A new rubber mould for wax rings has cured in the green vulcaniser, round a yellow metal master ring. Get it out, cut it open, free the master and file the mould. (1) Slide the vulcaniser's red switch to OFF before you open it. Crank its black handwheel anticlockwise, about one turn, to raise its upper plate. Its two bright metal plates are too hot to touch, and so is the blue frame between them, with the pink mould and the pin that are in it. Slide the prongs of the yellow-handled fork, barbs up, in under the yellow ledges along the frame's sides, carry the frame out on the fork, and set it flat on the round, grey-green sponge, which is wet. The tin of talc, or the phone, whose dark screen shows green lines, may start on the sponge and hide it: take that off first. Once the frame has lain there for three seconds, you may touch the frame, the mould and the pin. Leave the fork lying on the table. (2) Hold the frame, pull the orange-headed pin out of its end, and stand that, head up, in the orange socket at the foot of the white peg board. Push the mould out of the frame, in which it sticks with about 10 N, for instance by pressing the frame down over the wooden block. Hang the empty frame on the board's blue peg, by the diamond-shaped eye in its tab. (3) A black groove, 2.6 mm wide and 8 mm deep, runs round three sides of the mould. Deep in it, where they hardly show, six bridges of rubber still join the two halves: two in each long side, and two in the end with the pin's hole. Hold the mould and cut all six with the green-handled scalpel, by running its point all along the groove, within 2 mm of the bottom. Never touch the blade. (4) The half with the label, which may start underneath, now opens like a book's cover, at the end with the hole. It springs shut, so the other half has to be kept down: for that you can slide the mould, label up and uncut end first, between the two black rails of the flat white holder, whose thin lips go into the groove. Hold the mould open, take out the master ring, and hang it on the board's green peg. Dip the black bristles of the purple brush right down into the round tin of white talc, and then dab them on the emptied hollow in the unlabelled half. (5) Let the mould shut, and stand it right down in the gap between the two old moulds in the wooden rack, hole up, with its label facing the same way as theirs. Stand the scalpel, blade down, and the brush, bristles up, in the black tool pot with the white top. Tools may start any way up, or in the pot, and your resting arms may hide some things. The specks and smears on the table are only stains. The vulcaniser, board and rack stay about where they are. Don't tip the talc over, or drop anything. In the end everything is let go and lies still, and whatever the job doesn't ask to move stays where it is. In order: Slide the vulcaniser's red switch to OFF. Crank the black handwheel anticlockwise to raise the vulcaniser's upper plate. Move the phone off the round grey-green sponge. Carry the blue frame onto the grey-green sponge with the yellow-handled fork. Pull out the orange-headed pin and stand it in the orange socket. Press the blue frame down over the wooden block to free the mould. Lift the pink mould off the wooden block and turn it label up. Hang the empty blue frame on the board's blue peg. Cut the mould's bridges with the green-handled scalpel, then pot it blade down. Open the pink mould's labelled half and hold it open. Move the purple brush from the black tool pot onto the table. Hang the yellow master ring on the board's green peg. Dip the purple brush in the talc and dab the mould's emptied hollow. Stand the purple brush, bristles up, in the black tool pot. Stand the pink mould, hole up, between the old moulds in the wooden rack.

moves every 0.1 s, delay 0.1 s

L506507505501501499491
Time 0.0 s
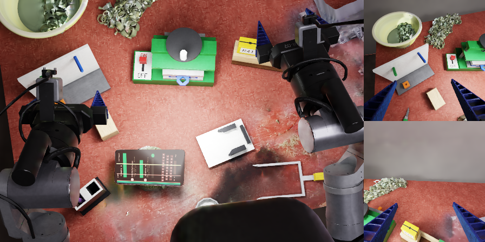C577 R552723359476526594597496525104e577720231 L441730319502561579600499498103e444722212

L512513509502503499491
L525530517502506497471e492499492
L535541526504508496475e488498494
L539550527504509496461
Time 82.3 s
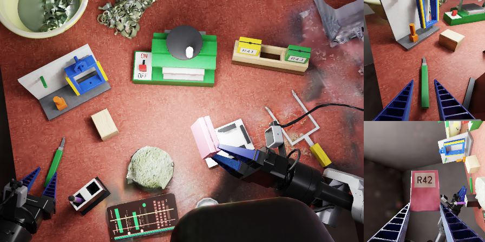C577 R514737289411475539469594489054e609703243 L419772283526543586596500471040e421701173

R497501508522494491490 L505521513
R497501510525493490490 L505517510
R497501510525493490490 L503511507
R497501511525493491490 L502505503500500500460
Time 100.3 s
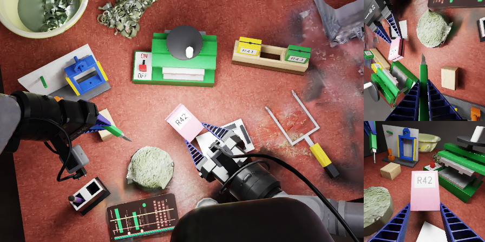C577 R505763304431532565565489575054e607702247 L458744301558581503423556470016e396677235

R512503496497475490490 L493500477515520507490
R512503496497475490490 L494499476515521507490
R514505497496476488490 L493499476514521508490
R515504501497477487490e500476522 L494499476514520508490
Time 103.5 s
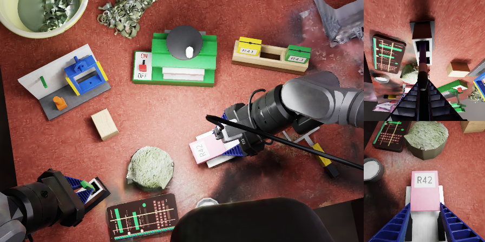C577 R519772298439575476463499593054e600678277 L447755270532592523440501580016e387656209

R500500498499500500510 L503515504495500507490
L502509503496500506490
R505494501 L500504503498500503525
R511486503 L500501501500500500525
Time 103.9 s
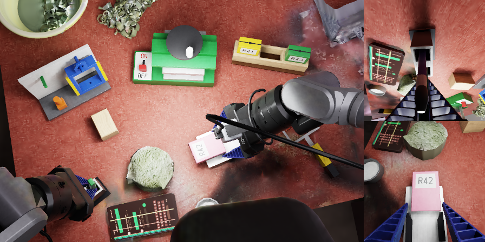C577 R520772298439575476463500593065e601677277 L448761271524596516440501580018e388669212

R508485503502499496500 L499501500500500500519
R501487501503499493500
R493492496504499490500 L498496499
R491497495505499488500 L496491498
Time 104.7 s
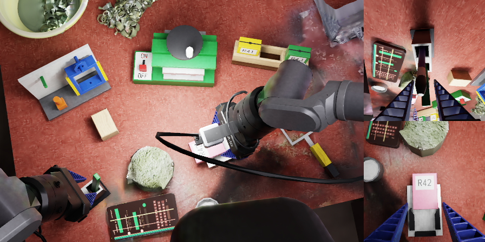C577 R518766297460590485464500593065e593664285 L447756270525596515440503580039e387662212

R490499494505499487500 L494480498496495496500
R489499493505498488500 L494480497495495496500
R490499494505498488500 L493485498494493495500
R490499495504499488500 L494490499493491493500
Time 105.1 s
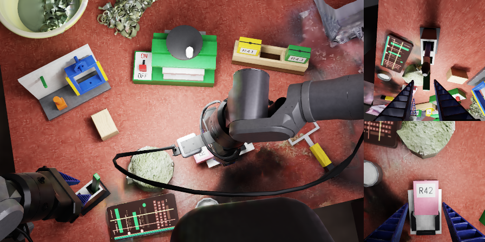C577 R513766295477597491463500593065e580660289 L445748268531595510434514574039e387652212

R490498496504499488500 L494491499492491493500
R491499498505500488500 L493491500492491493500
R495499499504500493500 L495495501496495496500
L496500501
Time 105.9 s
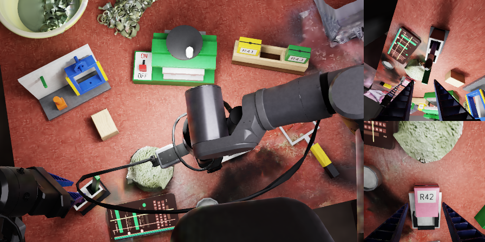C577 R509765293494600498463500593065e564659291 L444744268540591504428529563039e387647211

R497499498501500497500 L497494498492491495500
R494499497502500493500 L495487496485483489500
R494499499502499495500 L490489497483481490500
R499500502 L490492497482480491500
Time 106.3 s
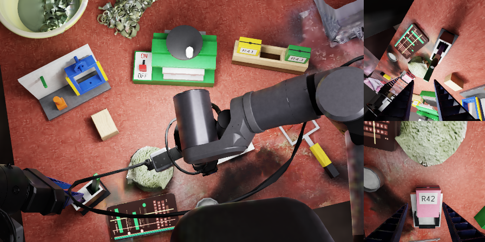C577 R508765292499600499462500593065e560659291 L443740266549587498423545546039e387647211

R502501502 L493493498482479492500
L493495497482480493500
Re503507499 L494497496481480492500
Re503507499 L494498497481479492500
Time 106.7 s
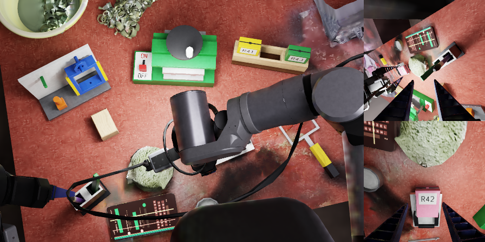C577 R508765292500600500462500592065e559659291 L440738265561579492422562507039e387649211

L493499497481480493500
L493501496480481493500
L495504497481480492505
L495506497481480492505
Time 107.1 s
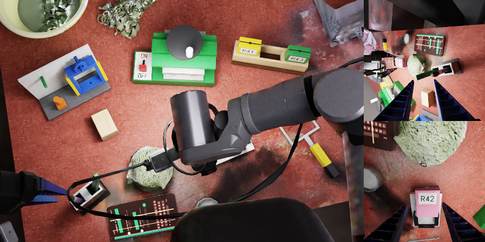C577 R508765292500600500462500593065e560661291 L438737264572568491433566466040e387654211

L494509496480481492500
L494509497480481492500
L495509497480480492500
L495509497480481492500
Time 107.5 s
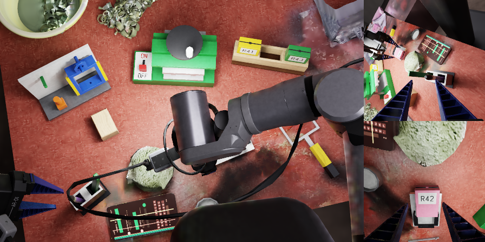C577 R508765292500600500462500593065e560661291 L435740263582557496457558431044e387661210

L495511495481481491500
L495512497482480490500
L494516495482480489500
L495518496483480488500e505520497
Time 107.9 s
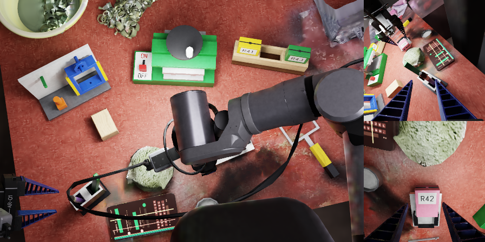C577 R508765292500600500462500593065e560661291 L433744262589545507488539409044e388668209

L495518496483479487500e506521496
L495519496484480487500
L495519495485480488500
L495518495485480488500
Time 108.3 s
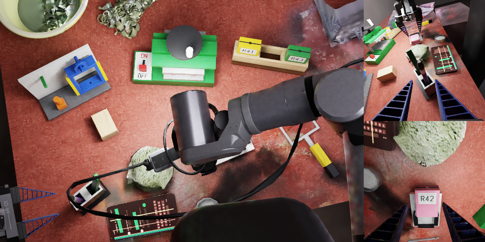C577 R508765292500600500462500593065e560661291 L431751261591531526522516404044e391677207

L497513496489486491500
L498509496493491494500
L499503499496496497500
L501502498
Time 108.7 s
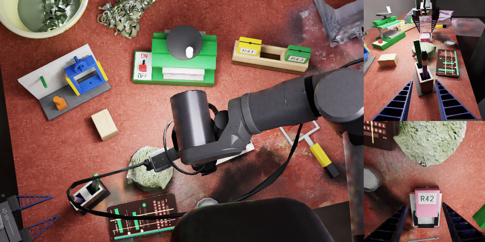C577 R508765292500600500462500593065e560661291 L430756260588525540541500409044e393683204

hold
hold
R499505502 L505501501
R499511504500501500500 L509503503
R499518502 L517504506
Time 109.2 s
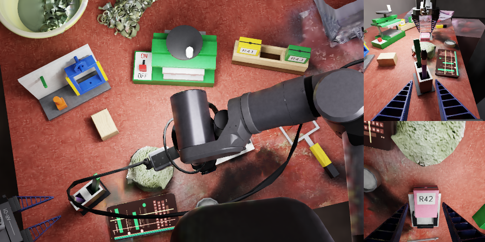C577 R508766293500600500462500593065e560662291 L430756261588526540541499409044e394683203

R500521500 L522505508
R501517499 L522505507
R501511499 L520505506
R500505499500500500460 L515503505
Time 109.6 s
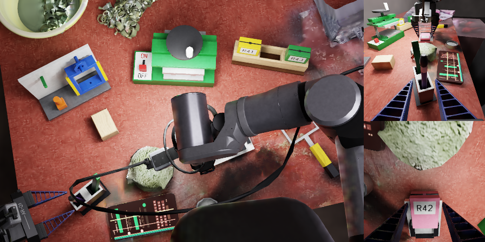C577 R508773294500600500463500593065e558666290 L438759264588526540541499409044e394684203

R500502499500500500460e503507499 L511501503
R500501499500500500460e503506499 L506501502500500499460
R500501499500500500460 L503500500500500499460
R500501499500500500460 L501500500500500500471
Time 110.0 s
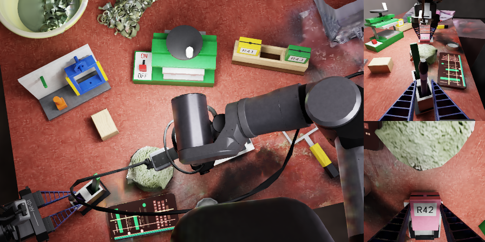C577 R508774294500600500463500593054e559668290 L441759265588525540541499409020e394685203

L501500500500500500489
L501500499500500500489
L501500499500500500490
L500493500
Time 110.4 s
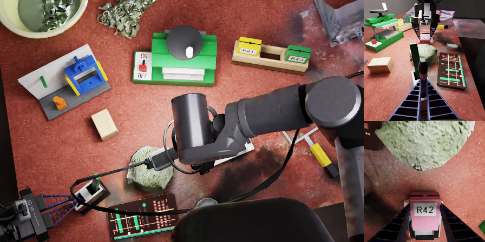C577 R508774294500600500463500593054e559668290 L441759265588525540541499409011e394684203

L499486500
R501500498499499501490 L499472500
R501500497499499502490 L500461500
R505500498 L501459500
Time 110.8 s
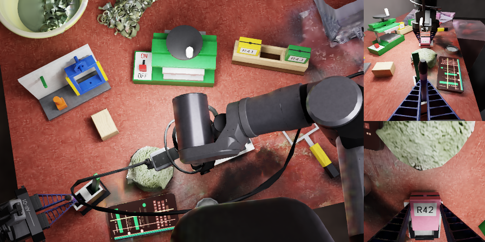C577 R508774294499600500463500593054e560668290 L440751265588525540542499409011e391677202

R508500499499500502490 L501462499498501500490
R509501501 L498482502492503504490
R509501501 L495501505487504508490
R507500500 L492512509483505512490
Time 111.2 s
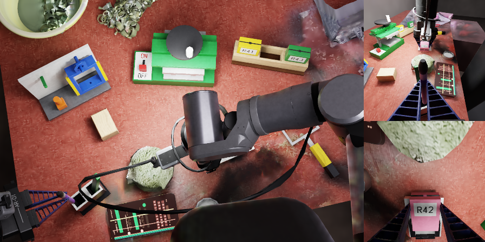C577 R510774294497600499463499593054e564667290 L439741266588532536540493409011e388663203

R505500500 L489517511479505514490
R501500499e505505499 L488518514479503514490
Re504505499 L487520514480500515490
L488520515480497515490
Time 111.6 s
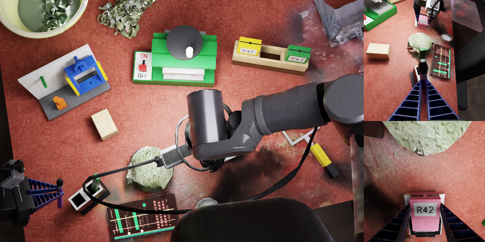C577 R512774295497600499463499593054e566668290 L434749269580558517539471413011e387659213

L489519515480496515490
L488519514482495517490
L488518514484495518490
L489518513485494520490
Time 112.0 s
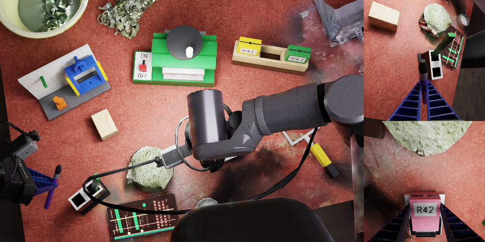C577 R512774295497600499463500593054e566668290 L428758274562578501555458428011e389661223

L490518513487493521490
L491517512489493521490
L491517511489494522490
L491516511491495523490
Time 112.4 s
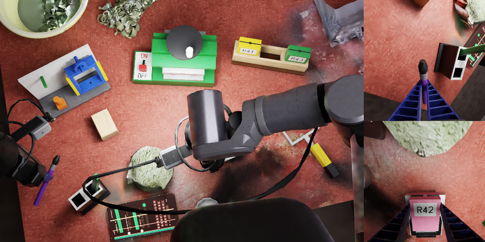C577 R512774294497600499463500593054e566668290 L422766278535593489575466444011e392663235

L491515511492496524490
L491514509493497524490
L492514510494498524490
L493510507496499518490
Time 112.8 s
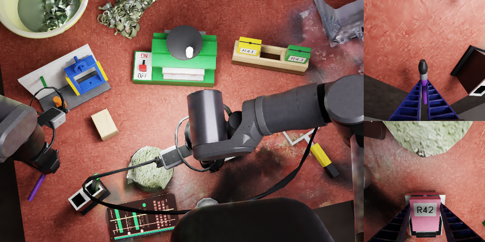C577 R512774294497600499463500593054e566668290 L418773282501598479587489452011e400668248

L496506505497499511490
L496502502498499505490e509497511
Le504494506
L498499502
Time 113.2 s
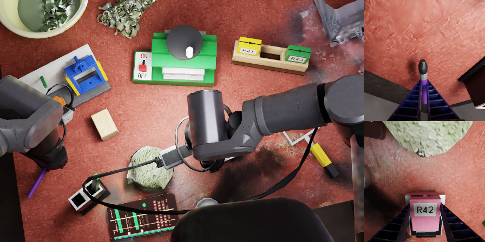C577 R512774294497600499463500593054e566668290 L416775283488596475589499454011e407671255

hold
hold
hold
hold
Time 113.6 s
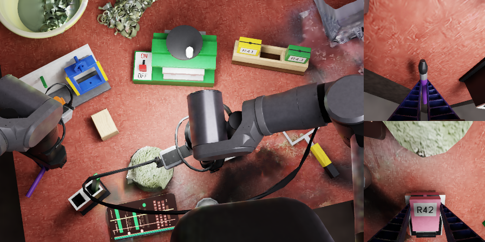C577 R512774294497600499463500593054e566668290 L416775284488596475589499454011e407670255

R503500502 L502503500501500500490
R506500503 L505506501502500500490
R512501505 L506510500502500499490
R516501506 L507514499502500499490
R518501506 L503510499
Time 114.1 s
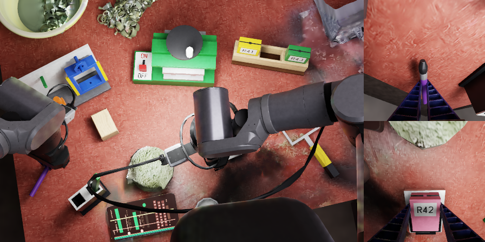C577 R516774296497600499462500593054e569668290 L418778285488597478589500454011e407671255

R515501505 L501506498
R510501504 L500503499500500500530e502496504
R506501502 L501502499500501500530e502495504
R502499500499500502490 L500500501500501500522
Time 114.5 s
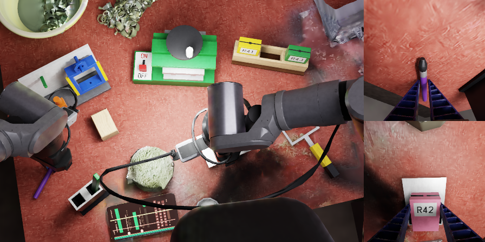C577 R521774298497600499463500593054e574667290 L418780284488597478589500454027e407672256

R501498500498500504490
R501495500496500509490
R501493500495500512490
R501492500495501513490 L502489502
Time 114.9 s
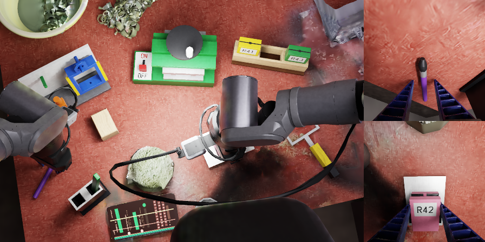C577 R521772298488599495462500592054e580666289 L418780284488597478589500454040e408671256

R502492500495501513490 L503478505
R502492501495501513490 L503472508
R502492501495501513490 L504473508
R502492502494501514490 L502484505e500485504
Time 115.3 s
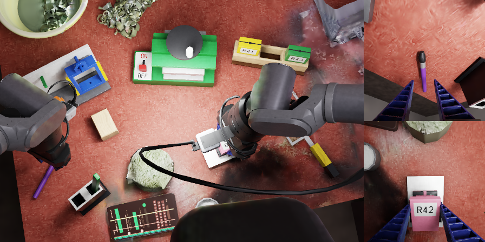C577 R522769298469594487461500592054e592666285 L419772286488597478588500453040e407667256

R502492503494502514490 L501494502e502489504
R503493505495502513490 L498499499
R504493505495502513490
R504492505495502514490
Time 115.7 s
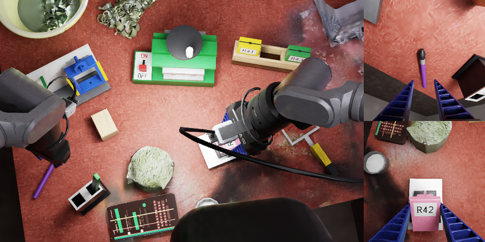C577 R523766298451585479461500592054e601669279 L420769286488597478588500453040e407663257

R505492505495502514490
R505493506494502513490
R505493506494502513490
R505494507495502513490 Le502494503
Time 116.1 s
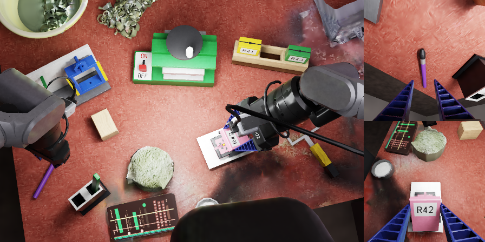C577 R526763299436572473461500592054e606674274 L419769286488597478588500453040e407663257

R504495506496502511490 Le503494504
R503496506497502508490
R503496505497501508490
R503495505496501509490
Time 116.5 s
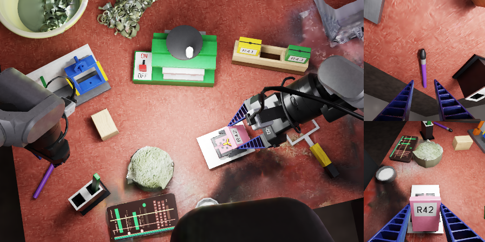C577 R527761300426560469461500592054e606680272 L419769287488597478589500453040e407662258

R503496505496502508490
R502496505497502506490
R501496505498501506490
R500497504499501504490
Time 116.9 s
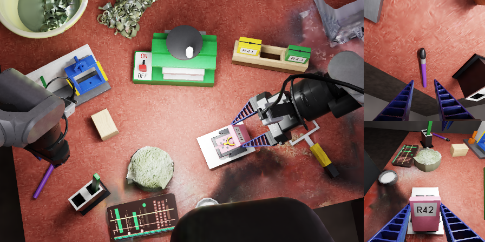C577 R529760300420550467462500592054e603684271 L419769286488597478589500454040e407661258

R499498503
R498498502
R498498502
R498498502
R498498502
R499498502
R499498501
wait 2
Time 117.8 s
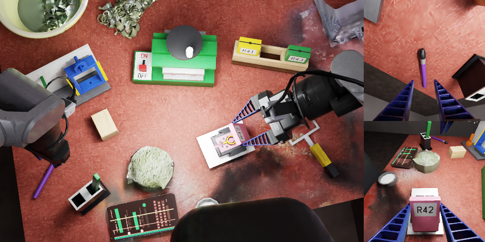C577 R529760301419548467463500593054e602685271 L419769286488597478589500454040e407661258

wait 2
L510496502502502497500
L519491503504505494500
L539481506508510489500
L555473508511515484500
L566474509513517481500
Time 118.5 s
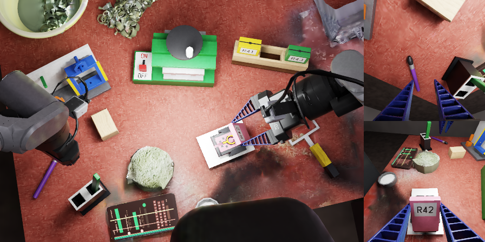C577 R529760301419548467463500593054e602685271 L431764288499599487583494444040e405658256

L568478508513518480500
L570482507513519480500
L569485507513518480500
L568494506513518480500
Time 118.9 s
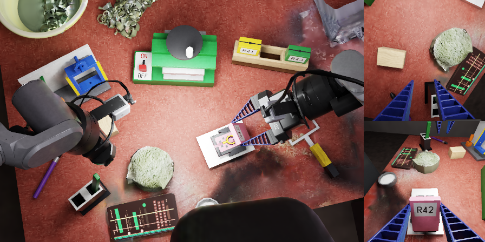C577 R529760301419548467463500593054e602685271 L461755293526596504561486422040e402655253

L569501506513518480500
L569506505512518480500
L568507507512517480500
L551510506509512484500
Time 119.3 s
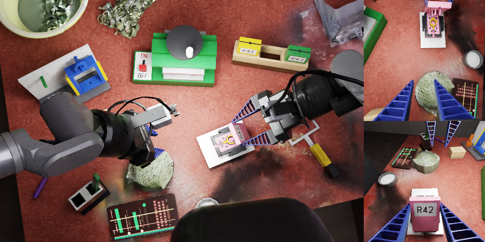C577 R529760301419548467463500593054e602685271 L491755296556582510533489406040e406664256

L536512505507508489500
L530513506506507491500
L533512505506508490500
L537519506505506491500
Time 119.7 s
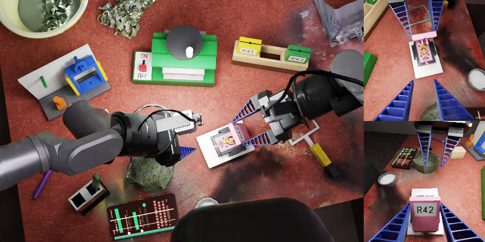C577 R529760301419548467463500593054e602685271 L508759298571570509516496401040e413677258

L542526506504505492500
L531522505502502496500
L515516504
L505508503
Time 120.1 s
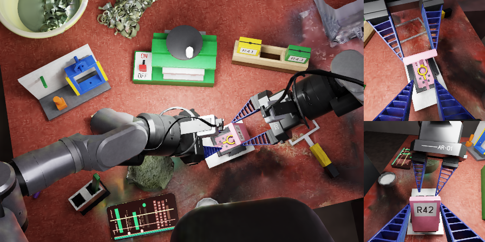C577 R529760301419548467463500593054e602685271 L523767299578563507509500400040e423690258

L501503501
L498501502
hold
hold
